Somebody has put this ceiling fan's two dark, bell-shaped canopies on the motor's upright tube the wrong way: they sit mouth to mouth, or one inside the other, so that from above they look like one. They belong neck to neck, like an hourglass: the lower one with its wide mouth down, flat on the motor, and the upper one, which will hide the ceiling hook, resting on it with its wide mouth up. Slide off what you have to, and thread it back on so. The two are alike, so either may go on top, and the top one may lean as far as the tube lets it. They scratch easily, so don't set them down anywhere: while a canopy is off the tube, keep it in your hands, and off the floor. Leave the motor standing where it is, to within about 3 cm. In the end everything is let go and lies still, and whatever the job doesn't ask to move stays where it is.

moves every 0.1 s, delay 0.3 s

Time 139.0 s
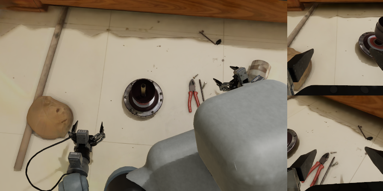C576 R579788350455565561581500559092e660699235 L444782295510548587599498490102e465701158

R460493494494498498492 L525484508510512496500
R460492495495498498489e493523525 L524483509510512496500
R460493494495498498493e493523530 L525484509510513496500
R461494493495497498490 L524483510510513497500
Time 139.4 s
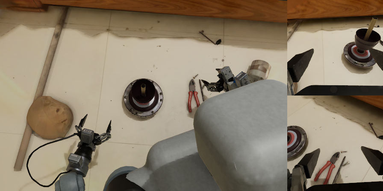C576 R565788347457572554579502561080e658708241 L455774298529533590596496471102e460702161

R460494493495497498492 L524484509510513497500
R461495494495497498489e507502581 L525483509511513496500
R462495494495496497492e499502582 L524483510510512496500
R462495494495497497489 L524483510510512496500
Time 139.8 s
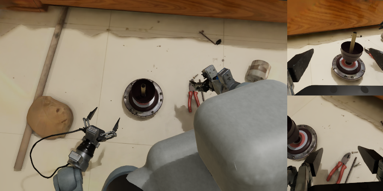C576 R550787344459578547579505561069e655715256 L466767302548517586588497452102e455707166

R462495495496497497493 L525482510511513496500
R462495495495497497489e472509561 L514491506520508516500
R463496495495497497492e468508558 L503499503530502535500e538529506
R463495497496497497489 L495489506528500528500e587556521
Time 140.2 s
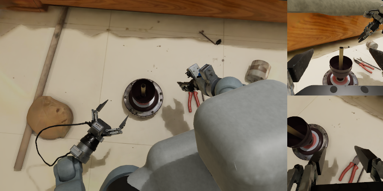C576 R534786340462585537577507563055e650719286 L477760305565501576576508436102e458717174

R477497499498498498493 L494496504520498521500
R477497499498498498495e476503527 L489494509510497527500
R487500498498499498500e484500522 L490495507504496520500e549520532
R492497502 L490487506503497507500
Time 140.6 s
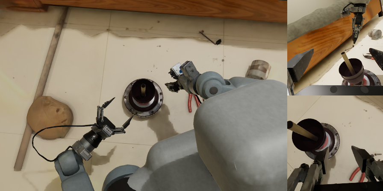C576 R522785338464588530576509565044e640722302 L479760306568504573560554442102e478730183

L498499500
L500500500
hold
hold
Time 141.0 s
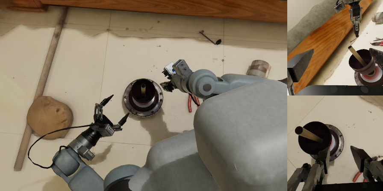C576 R519784338464589529575509566043e636723306 L477758307565509576555563445102e495738191

hold
L499501500495497505500
L499501500489494509500
L499496500488492511500e509487479
L500495501488492511500e503484473
L504497498488495512500
L504496500489495512500
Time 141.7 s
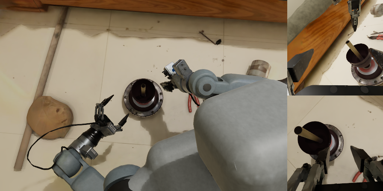C576 R520785338464589529575509565043e636723306 L475759308556526579554561442102e499736190

L503495501502505520500e486487479
L504493501515516528500e473485474
L504501496518521532500
L504500498520521533500
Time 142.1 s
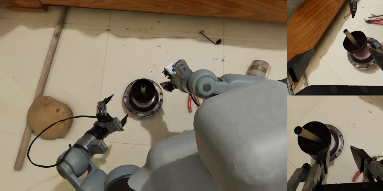C576 R520785338464589529575509565043e636723306 L475757308545546577535570438102e494729180

L507503495520524536500e406439457
L510503494523528541500e420445474
L513501494526533546500e436454486
L514500494528535549500e440455493
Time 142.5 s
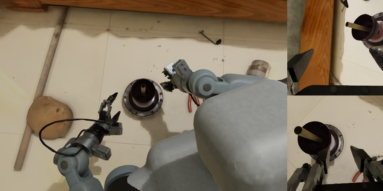C576 R520785338464589529575509565043e636723306 L473757309542546578490588454102e476719169

L514499494529537552500e439453498
L515499493530538553500e444454503
L515500492528537551500e453460506
L513502492526533547500e463467508
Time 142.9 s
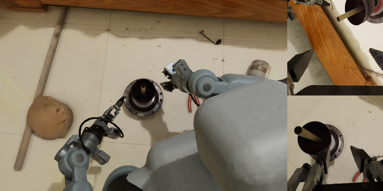C576 R520785338464589529575509565043e636723306 L472757310542546578425566501102e452702165

L510506496521520524500
L508511498517511505500
L502522500515508500500
L501526503515508499500
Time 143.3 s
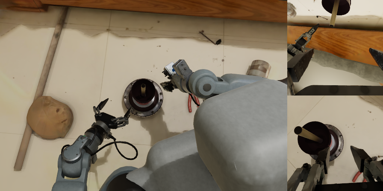C576 R520785338464589529575509565043e636723306 L477756308549539578413513548102e441695168

L501530505516507498500
L501534505515506497500e505540526
L502535505511506495500e506539528
L501531505507505495500
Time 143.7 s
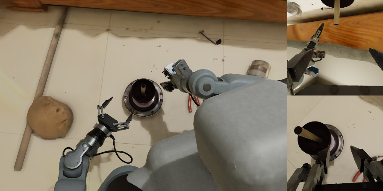C576 R520785338464589529575509565043e636723306 L479765309559518579420500560102e442705174

L499525505506503495500
L499515503503502497500
L499513503501501498500e516519509
L501510503503502498500e520521509
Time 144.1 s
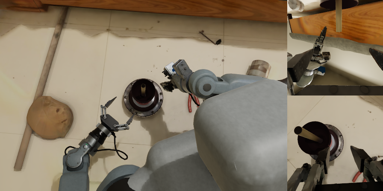C576 R520785338464589529575509565043e636723306 L480775311565505576424499565102e446718182

L499511503502501497500
L496509503502500498500
L499509502502501499500e515515509
L501506501e518514506
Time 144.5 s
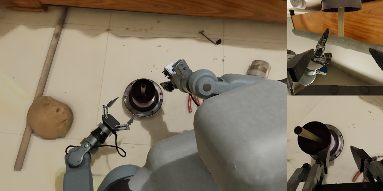C576 R520785338464589529575509565043e636723306 L480779312567500574426499567102e452725186

L498505503501500499500
L498506502
L500507502501500499500
L501504501e512508505
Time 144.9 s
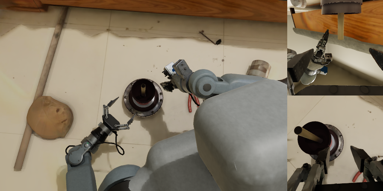C576 R520785338464589529575509565043e636723306 L480781312568498573427498568102e456729189

Le511506503
L497500501
L498500499
hold
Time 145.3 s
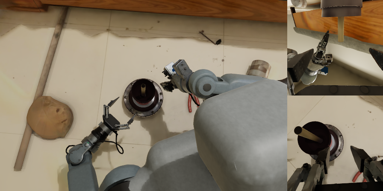C576 R520785338464589529575509565043e636723306 L481783313568496573427498568102e458731191

hold
hold
R492509501500500500494
R484517502500500500494
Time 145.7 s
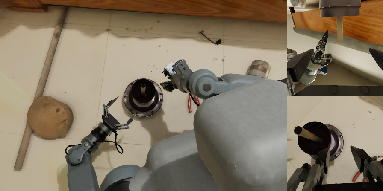C576 R519785339465589530575508565043e634724307 L480783312568497573427498568102e458731191

R479520500e481502516
R479520501e481498521
R482519503
R486517502
R491512501e491494516
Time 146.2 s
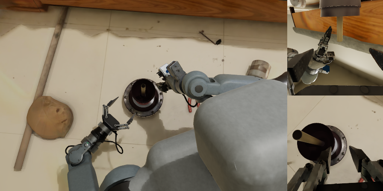C576 R513792339465589530576508565038e630725309 L480783312568497573427498568102e458731191

R493510501e493489520
R495509503
R497510502
R497506500e496491514
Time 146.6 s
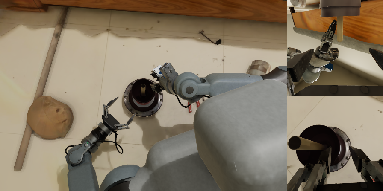C576 R508797340464589530575508565038e625724315 L481783312568497573427498568102e458731191

R497505500e495488517
R497505502
R497507501
R496506500
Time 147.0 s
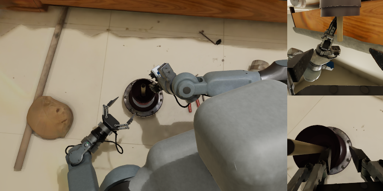C576 R507800341464589530575508565038e624721319 L481783312568497573427498568102e458731191

R497505500e495492511
R498502499496499499463e493488516
R499500500494498497463
R499499503497499498475
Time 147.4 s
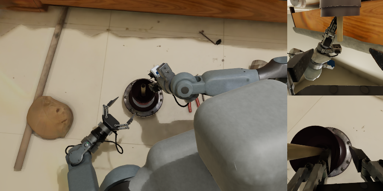C576 R506802342465589529576509565038e622720322 L481783312568497573427498568102e458731191

R498498502500499500494
hold
hold
hold
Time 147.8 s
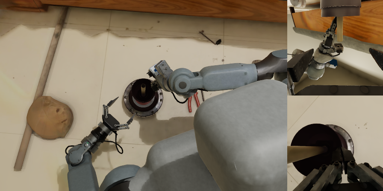C576 R506803341466591524575510566004e621717325 L481783312568497573427498568102e458731191

hold
R500497501
R500495502
R500489502
R500485502e498486514
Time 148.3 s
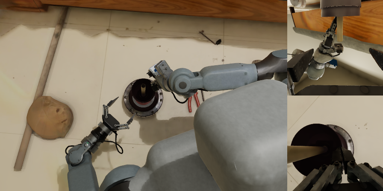C576 R506802341466591524574510566004e621717326 L481783312568497573427498568102e458731191

R500481503e498482516
R502479504
R502478503
R502479503
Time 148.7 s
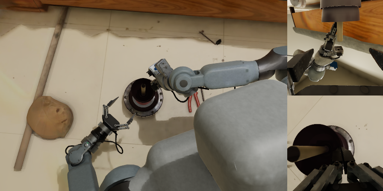C576 R506796340466591523574511566003e621713329 L481783312568497573427498568102e458731191

R501478504e499485512
R501478504e498482514
R501478504
R502479504
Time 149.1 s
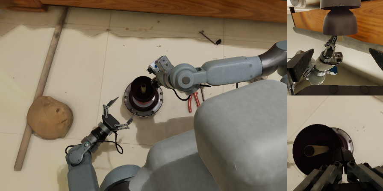C576 R506787340466591523574511566003e621709332 L481783312568497573427498568102e458731191

R502479504
R501478504e498482512
R501480504e497480513
R502483504
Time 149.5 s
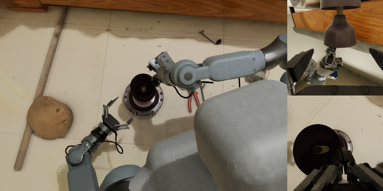C576 R506779340466591523574511566003e620703336 L481783312568497573427498568102e458731191

R502491503
R502497503
R502500503
R502500503
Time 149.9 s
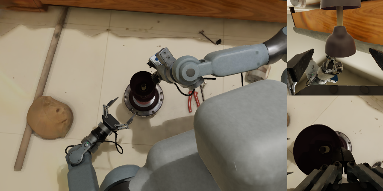C576 R506774341466591523574511567003e620699339 L481783312568497573427498568102e458731191

R502500503
R502500503
R502500503
R501500503
R501500502
hold
R501501502499501501498 L509498510500501499500
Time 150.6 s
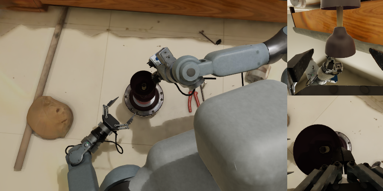C576 R506774341466591524574510567003e621699338 L481783312568497573427498568102e459732192

R502501502498501502498 L517496520501501498500
R502503502497500503498 L521492526503500497500
R502503502496500504498e513488500 L521493526503500497500e517515517
R502503502496500504498e512487501 L521494525502500497500e517514517
R501503501497500503498 L517494523502500498500
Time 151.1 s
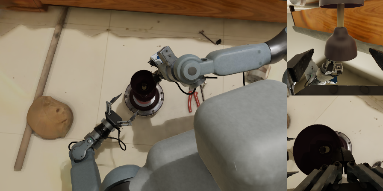C576 R507774342463590521574515566003e623698338 L487781320568493573427499569102e462735195

R500502500498500502498 L509496515
L508496512
L509497511
Re500493504 L510495511501500499500
